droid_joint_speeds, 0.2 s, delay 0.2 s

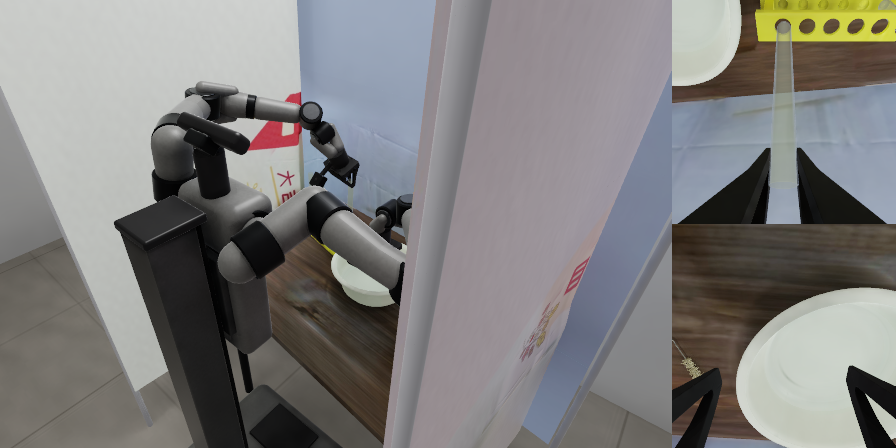R joints -16 82 -15 -142 -21 -47 -85, 307 -193 167, 0 -2 -100, 4 100 -2, 89. L joints -86 40 -74 -97 -48 -42 -48, 481 41 272, 41 -10 -90, 25 97 0, 18. Camera -433 -666 909, 63 53 -56, 64 -77 0

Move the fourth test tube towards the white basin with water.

[0.00, 0.00, 0.00, 0.00, 0.00, 0.00, 0.00, 0.01, 0.03, 0.00, -0.02, -0.02, -0.04, 0.04, 0.01, 0.85]
